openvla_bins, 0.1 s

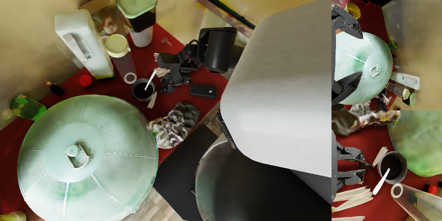R -10 -99 794, -49 40 78, -27 -92 30, 19. L -309 268 392, -31 -53 79, 92 -37 11, 92. Camera 743, 0 -31 -95

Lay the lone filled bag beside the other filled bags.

128 127 127 128 127 128 28 128 128 128 128 128 128 255
